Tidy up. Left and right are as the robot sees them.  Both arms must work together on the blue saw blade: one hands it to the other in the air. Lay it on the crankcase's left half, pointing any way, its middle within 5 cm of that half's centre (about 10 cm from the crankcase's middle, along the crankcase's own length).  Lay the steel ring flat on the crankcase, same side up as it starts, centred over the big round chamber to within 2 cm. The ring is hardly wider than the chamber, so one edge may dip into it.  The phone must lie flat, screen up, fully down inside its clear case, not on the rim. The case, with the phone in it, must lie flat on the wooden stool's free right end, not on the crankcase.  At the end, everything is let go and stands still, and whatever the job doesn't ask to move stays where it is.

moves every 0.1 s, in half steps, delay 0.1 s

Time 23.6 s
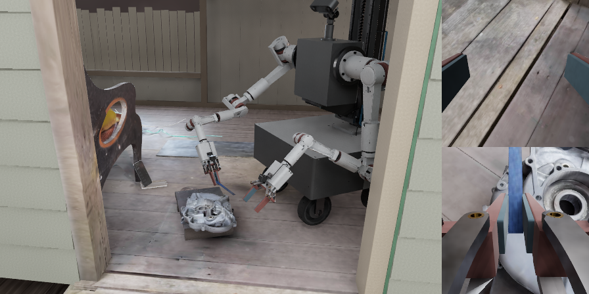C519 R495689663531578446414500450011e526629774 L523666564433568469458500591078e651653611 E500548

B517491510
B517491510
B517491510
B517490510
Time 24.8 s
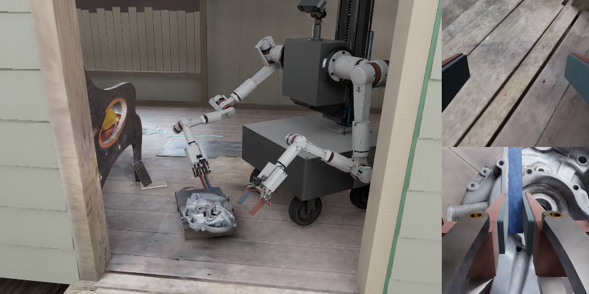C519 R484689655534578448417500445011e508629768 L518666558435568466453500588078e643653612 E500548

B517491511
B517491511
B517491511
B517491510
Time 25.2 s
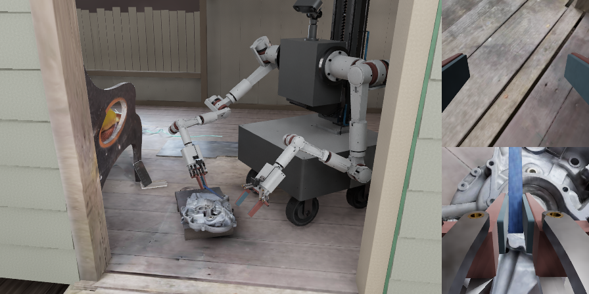C519 R480689652535578449418500443011e503629765 L517666556436568464451500587078e640653613 E500548

B517490510
B517490510
B517490510
B517491510
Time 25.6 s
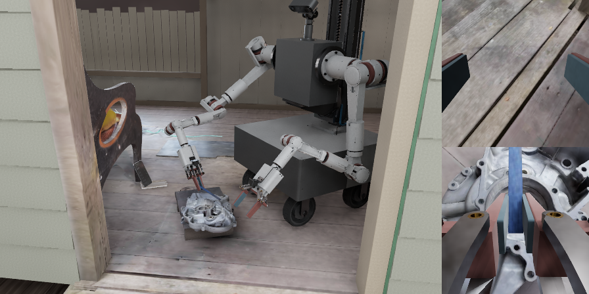C519 R477689650536578449419500442011e497629763 L515666554437568463450500586078e638653613 E500548

B517491510
B517491511
B517491511
B517491511
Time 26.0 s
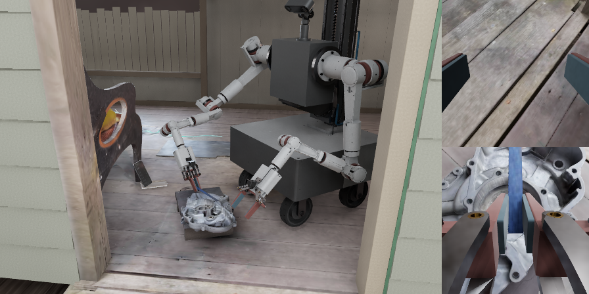C519 R473689647537578450420500440011e491629761 L513666552437568462448500585078e635653613 E500548

B512493507
B508495504
hold
hold
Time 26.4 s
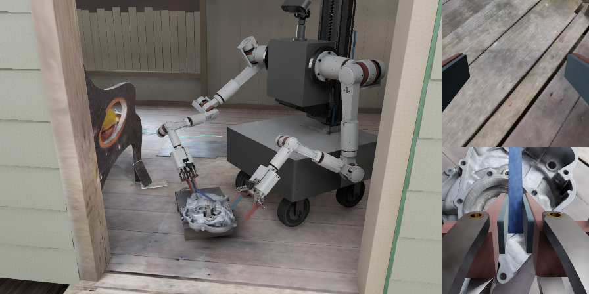C519 R471689645538578451421500439011e487629759 L512666550438568461447500585078e633653613 E500548

hold
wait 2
L487504515501506498500e493498496
L446512557504522493500e468494484
L400520609505542487500e437486466
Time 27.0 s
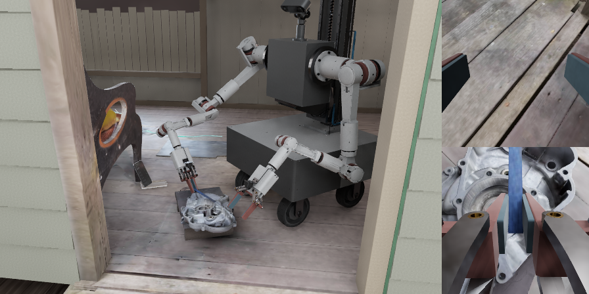C519 R471689644538578451421500439011e487629758 L509668554437569465451500587078e630652612 E500548

L374520653504560481500e410476452
L376518685501576478500e392464444
L396512699497584473500e378448438
L430512688490586469500e375434436
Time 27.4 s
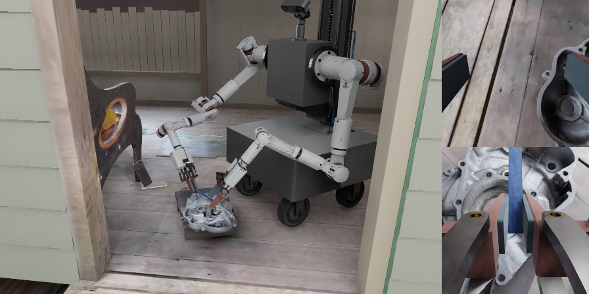C519 R471689644538578451421500438011e487629758 L485674589440580498499502600078e611646602 E500548

L464510662486588469500e379422441
L498510622483580469500e390416447
L519506578480568470500e404414454
L529504542482556471500e421420465
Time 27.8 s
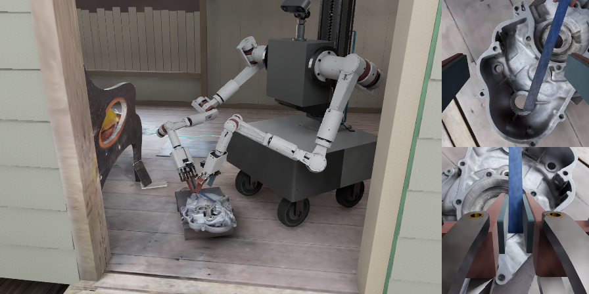C519 R471689644538578451421500439011e487629758 L481677622469593519560503580078e587631590 E500548

L525500517487540479500e442436476
L514496504493522489500e469462486
L504496498496508495500e489484496
hold
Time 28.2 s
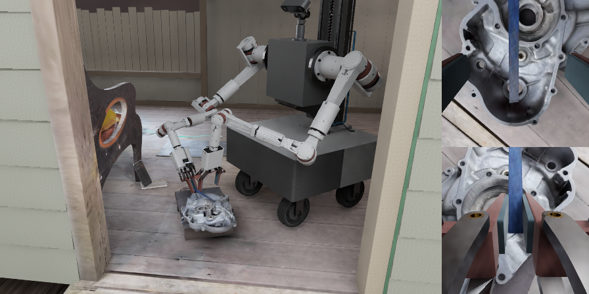C519 R471689644538578451421500439011e487629758 L486678626487598517579499562078e576620585 E500548

hold
hold
hold
L499510502500500500461
L498518503500500500461
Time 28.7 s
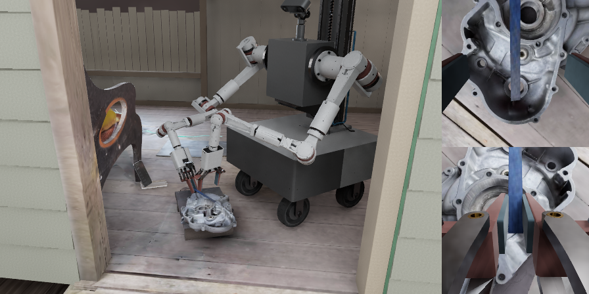C519 R471689644538578451421500439011e487629758 L486678625488598517579499561073e576619585 E500548

L499518502500500500471
L497516501500500500490
L499516502e505516519
L499514502e504518521
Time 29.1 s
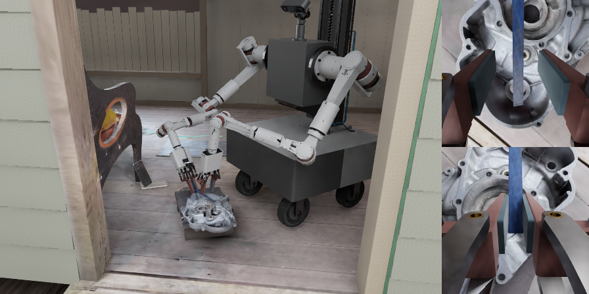C519 R471689644538578451421500439011e487629758 L485681625487598516579500561038e576620586 E500548

L500512504
L499510502
L499508502
L499508502
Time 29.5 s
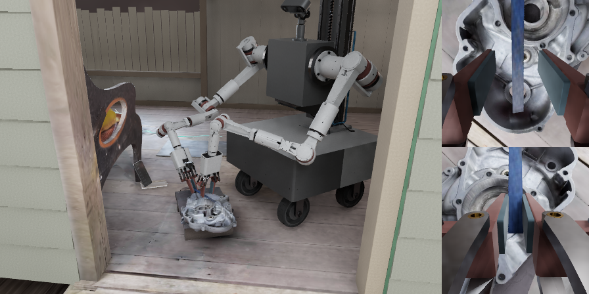C519 R471689644538578451421500439011e487629758 L485684626488598516579500561038e577622589 E500548

L499508502
L500508500
L499508502
L499508502e504510514
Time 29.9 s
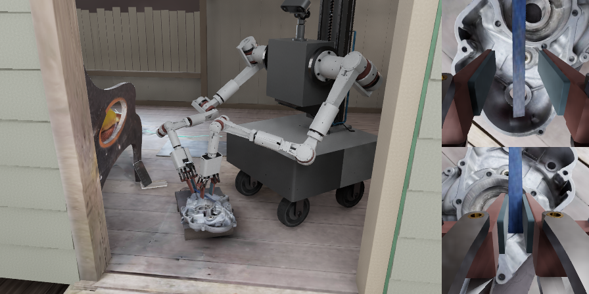C519 R471689644538578451421500439011e487629758 L484686626487598516579500561038e577623589 E500548

L499508502e504510514
L501508503
L499508502
L499508502
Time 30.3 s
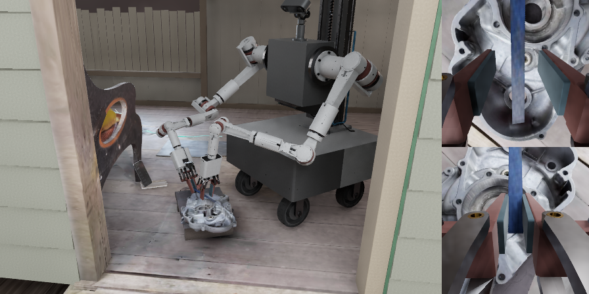C519 R471689644538578451421500439011e487629758 L484687627488598516579500561038e577624591 E500548

L499508502
L500508500
L500504500500500500468
L500500500500500500468
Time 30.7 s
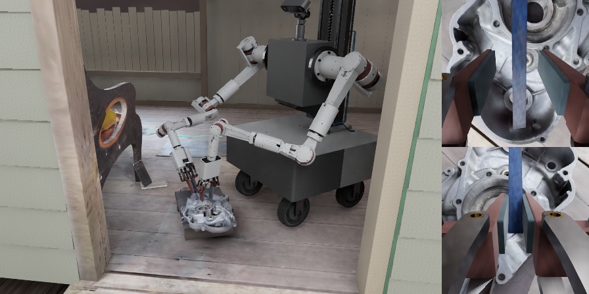C519 R471689644538578451421500439011e487629758 L484689627488598516579500561032e577624592 E500548

L500500500500500500480
hold
hold
hold
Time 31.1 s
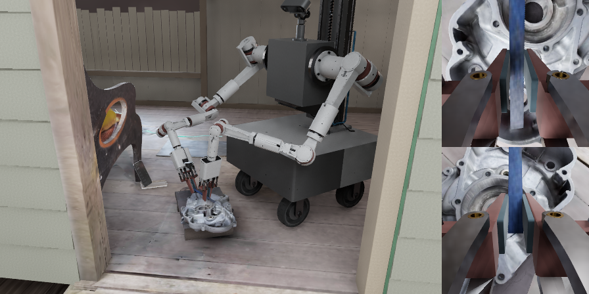C519 R470689644538578451421500439011e487629758 L484689627488598516579500561011e577625592 E500548

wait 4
R502500501500500500520
R500498500500500500520
R500498500500500500516
hold
hold
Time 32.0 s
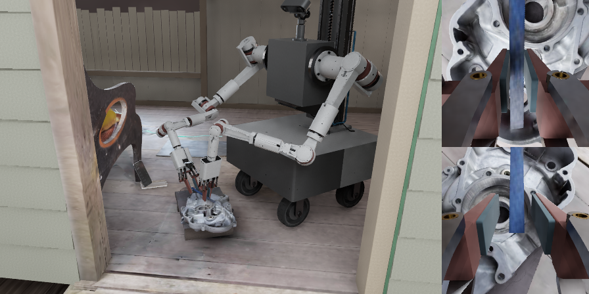C519 R470690644538578451421499438029e487629758 L484689627488598516579500561011e577625592 E500548

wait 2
R481470524
R464440546
R451436557500502500517
R449440560500502500517
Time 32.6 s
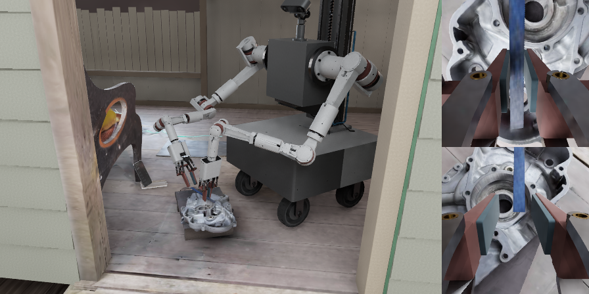C519 R466682651538579452421500438033e483629762 L484690626487598516579500561011e577625592 E500548

R470468536501500503510
R491492508
hold
hold
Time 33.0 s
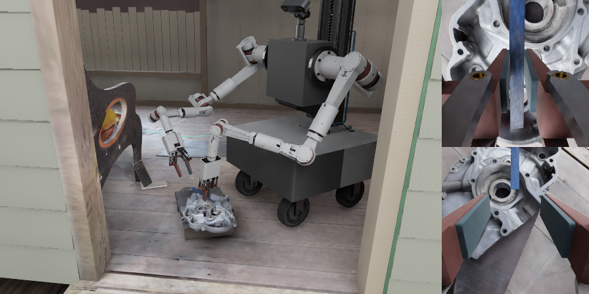C519 R460676657537579451421499439046e480627767 L484690627488598516579500561011e577625592 E500548

hold
Le501500498
L503500499500494500490e503502499
L504500498500488500490e505502499
L504502498499484497490e505502499
L506504494499478497490e505504499
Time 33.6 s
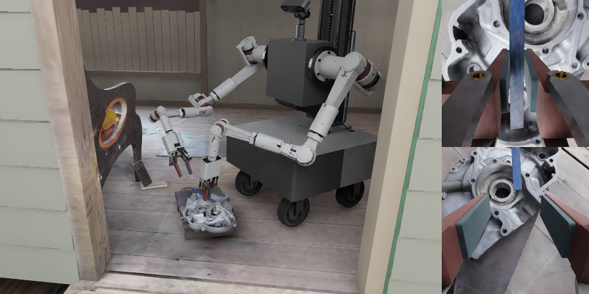C519 R460676657537579451421499439046e480627767 L484690627487598516575499566011e578625592 E500548

L506504494501474498490e511506497
L508506493499470497490e511506497
L510504494499466497490e511508497
L510504494501464498490e514508496
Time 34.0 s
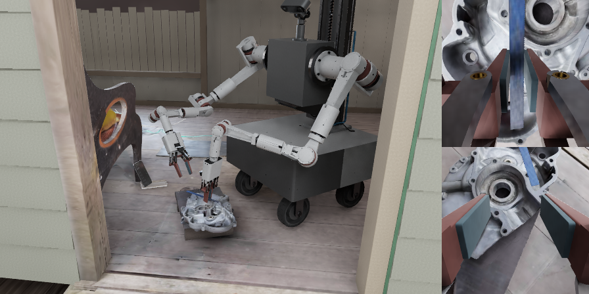C519 R460676657537579451421499439046e480627767 L485691626485598513558498581011e579626592 E500548

L511506493501462498490e515510497
L512506491501458498490e515510497
L511506493500456500490e516508496
L513506494502456501490e516508496
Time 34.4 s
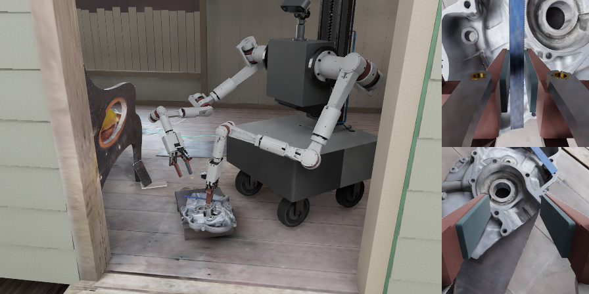C519 R460676657537579451421499439046e480627767 L487692624483598508529497596011e582628591 E500548

L515504495503456499490e518510497
L513504494502456501490e515508497
L512504495503456502490e518508497
L514504496503456502490e518508497
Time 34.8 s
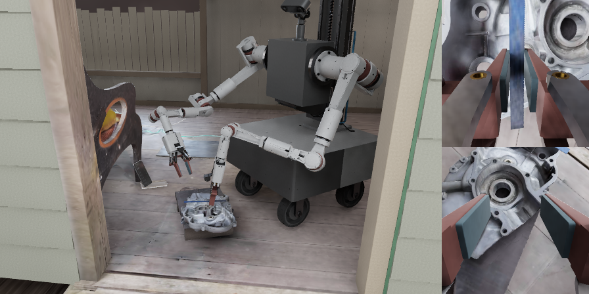C519 R460676657537579451421499439046e480627767 L490693622480598503493495600011e586630590 E500548

L512502495503456502490e515508497
L512502495505458503490e515508497
L511502497504462505490e516508496
L511502497505464503490e515506497
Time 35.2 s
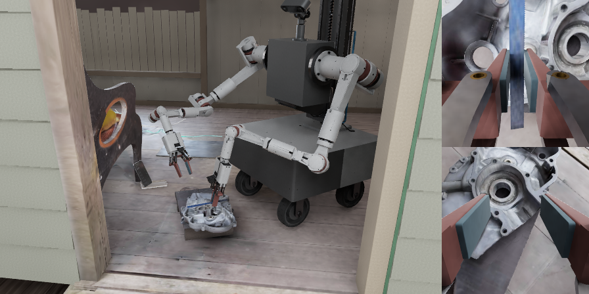C519 R460676658537579451421499439046e480627767 L492693621478597500460491591011e589632590 E500548

L510500499505466503490e513506498
L508500498504470505490e513506498
L508500498503474502490e511504497
L507500500503478502490e507502500
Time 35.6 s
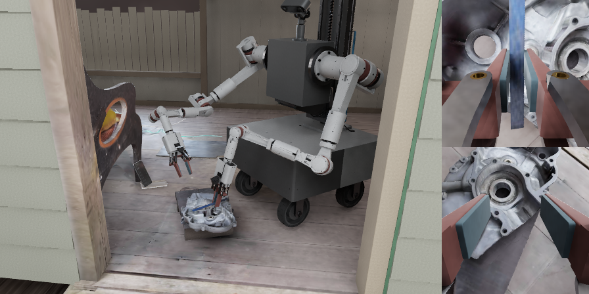C519 R460676657537579451421499439046e480627767 L494693621475597497438487578011e592634589 E500548

L504500500502482504490e508504498
L505500499502488501490e505502499
L504498500502494501490e503500499
Le500500500
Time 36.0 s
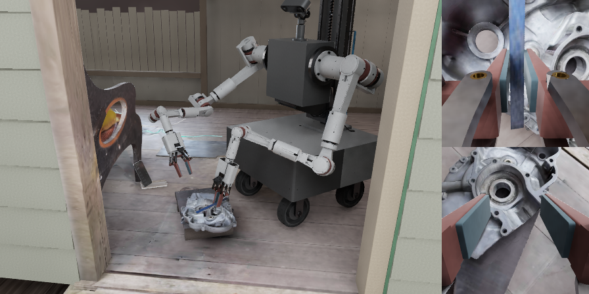C519 R460676657537579451421499439046e480627767 L495693621474597496430484569011e593634589 E500548

hold
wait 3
L500512500
L500520500500498500490
L502522501e510522534
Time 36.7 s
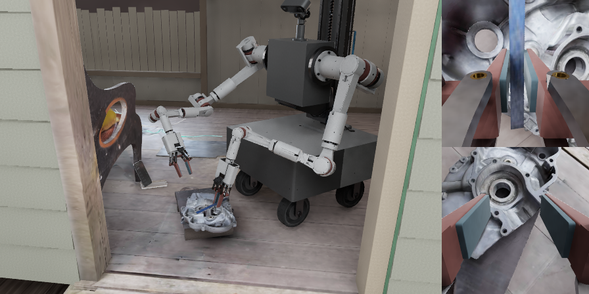C519 R460676657537579451421499439046e480627767 L495695621474596496429484569011e594635590 E500548

L502520501e511526541
L501518505501496498490
L501516503
L501510503
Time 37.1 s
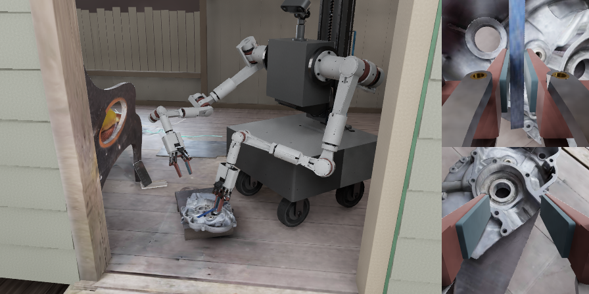C519 R460676657537579451421499439046e480627767 L496699621475597495428485568011e596639595 E500548

L502510501e510514522
L500512500e510514527
L501512503
L502510501
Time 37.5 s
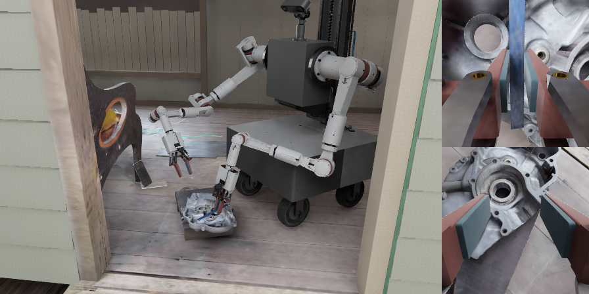C519 R460676657537579451421499439046e480627767 L496702621475597495428485567011e597641598 E500548

L500508500
L500508500
L500508500e506508517
L500506500e507510520
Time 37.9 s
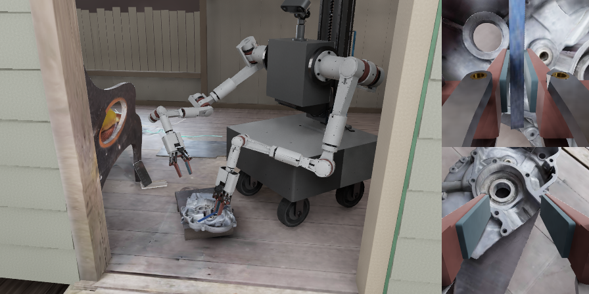C519 R460676657537579451421499439046e480627767 L496704620475597495428485567011e598641598 E500548

L501508503
L502508501500498500490
L502508501
L499508502
